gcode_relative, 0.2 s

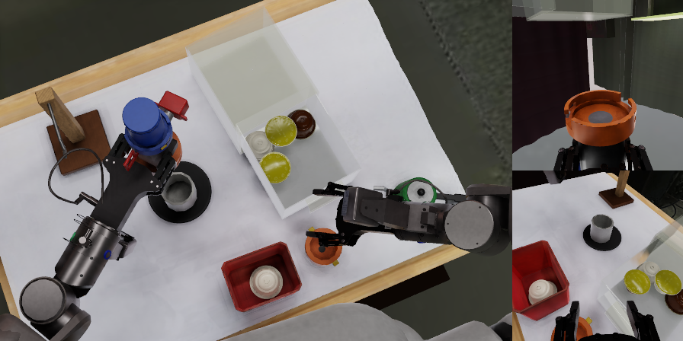R 262 -167 124, 47 65 -59, 84 -54 8, 59. L 428 27 261, 64 -77 -1, 77 64 0, 48. Camera 97 9 1214, 24 -10 -97, -39 -92 0

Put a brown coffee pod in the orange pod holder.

T1 G91 G1 X14.9 Y2.4 Z3.0 A-2.3 B1.4 C1.2 S58.8
T2 G91 G1 X0.0 Y0.0 Z0.0 A0.0 B0.0 C0.0 S33.6
